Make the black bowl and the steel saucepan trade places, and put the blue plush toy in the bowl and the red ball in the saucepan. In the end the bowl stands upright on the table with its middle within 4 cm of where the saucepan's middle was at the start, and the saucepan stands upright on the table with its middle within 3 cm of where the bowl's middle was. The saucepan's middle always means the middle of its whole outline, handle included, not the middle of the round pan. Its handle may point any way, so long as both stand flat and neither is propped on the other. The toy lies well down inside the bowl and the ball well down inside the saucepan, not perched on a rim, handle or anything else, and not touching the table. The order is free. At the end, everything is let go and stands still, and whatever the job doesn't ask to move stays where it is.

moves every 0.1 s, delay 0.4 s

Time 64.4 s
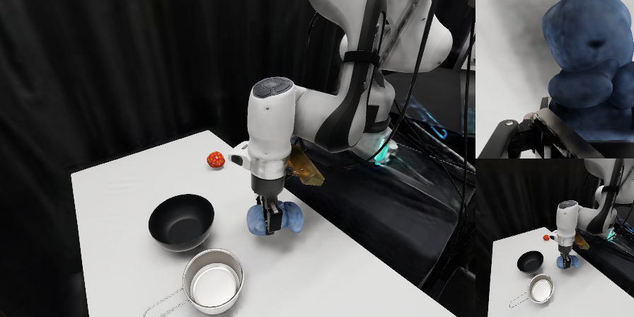C534 R513617352499600499520499402072e568462397

R459479506
R458481505
R457483505
R456485504
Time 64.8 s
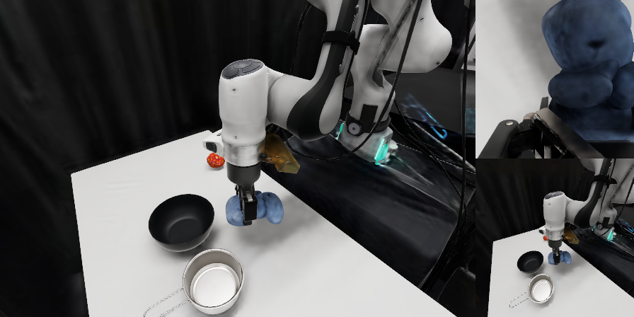C534 R500610353498600499520500402072e567461399

R456486504
R455488504
R454489504
R453496504
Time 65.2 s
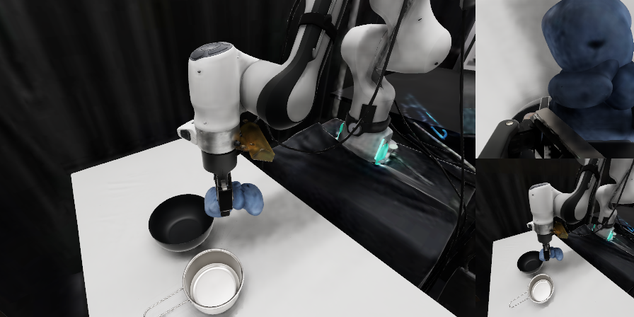C534 R487603354498600499520500402072e564462401

R452502504
R457517503
R463529502
R474541501
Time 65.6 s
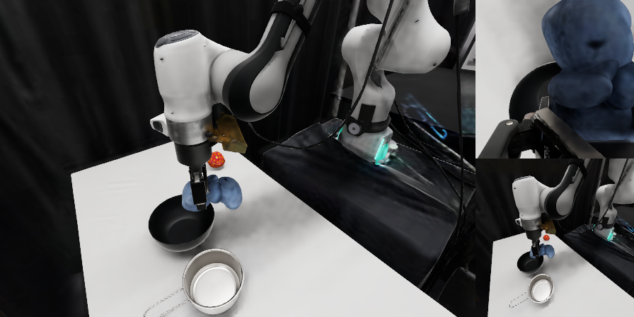C534 R474599355498600500520500402072e560465400

R484548500
R490548499
R492542498
R493535498
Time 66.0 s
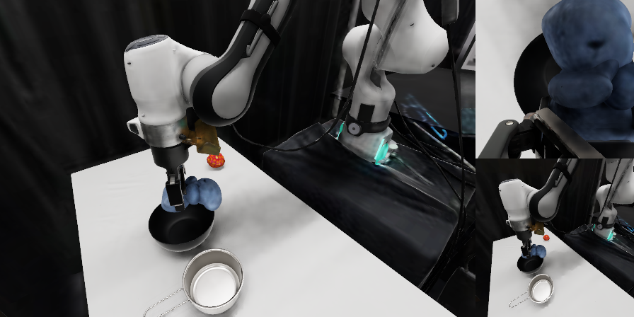C534 R462602356498600500520500402072e553471398

R493522498
R494517498
R494513498
R495513498
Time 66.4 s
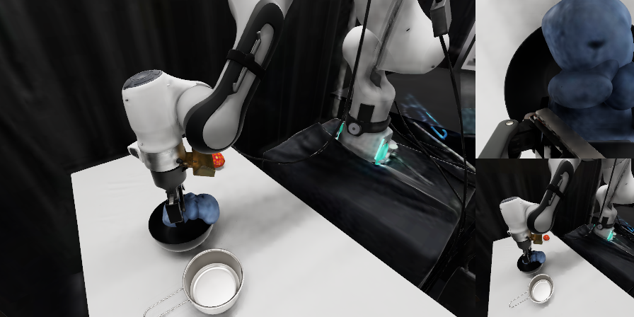C534 R460616356501600502520502402072e546479394

R495513498
R496513498
R496512498
R496511498
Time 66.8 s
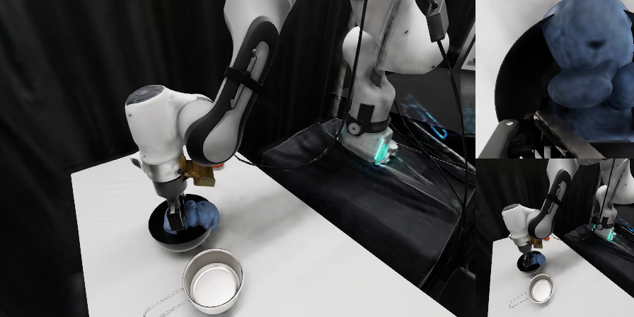C534 R460621356501600502520502402072e544483393

R496511498
R496508498
R496505498
R497503498
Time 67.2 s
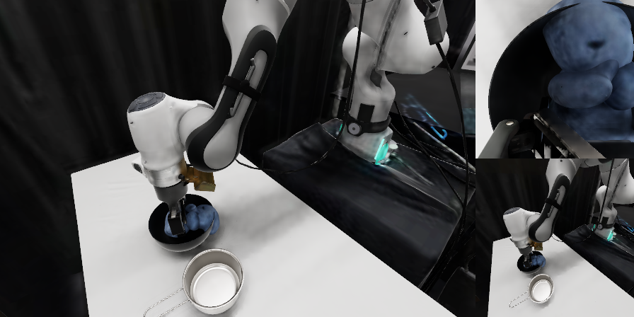C534 R460625356501600502520502402072e543485392

R497501498
R497501499
hold
hold
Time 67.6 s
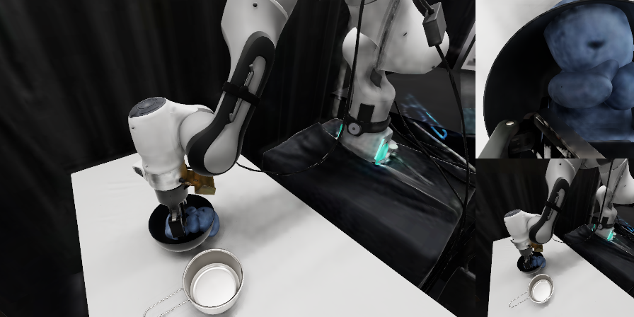C534 R459627356501600502520502402072e542486392

hold
hold
hold
hold
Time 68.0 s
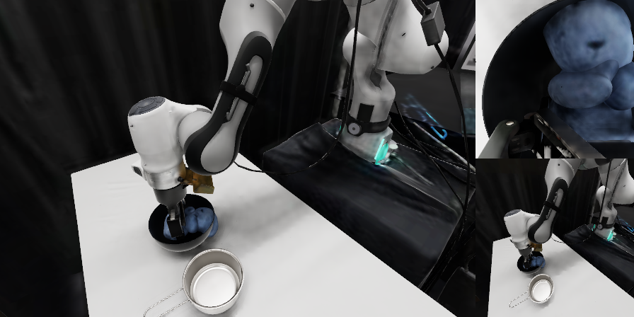C534 R458627356501600500521500402072e541487393

hold
R500500500501501501514
R500500500501501501513
R501500501501501500513
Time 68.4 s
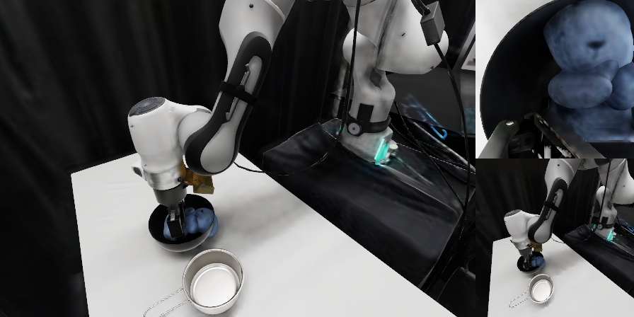C534 R459627355501600499521499402072e541487393

R501500501501501500507
hold
hold
hold
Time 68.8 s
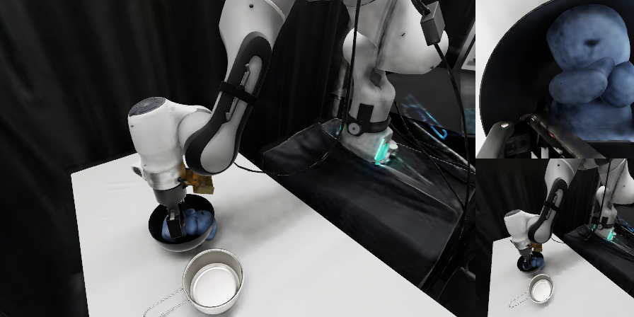C534 R458627355500600499521499402081e541487393

hold
hold
hold
hold
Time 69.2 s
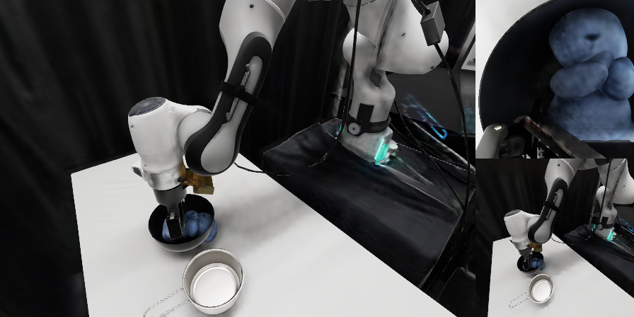C534 R458627355500600499521499402085e541487393

hold
hold
R501486501
R501471500
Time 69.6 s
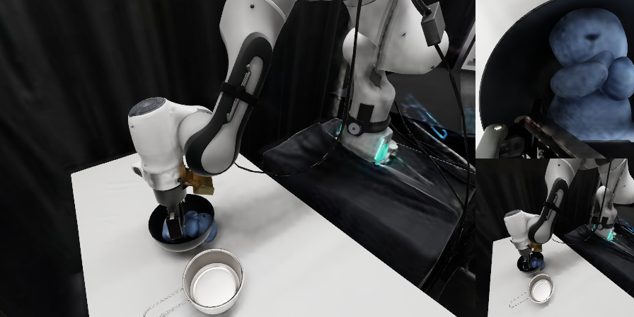C534 R458627355500600500520500402085e541487393

R502457500
R504447501
R508444508
R511445515
R517458529501501498500
R521469540
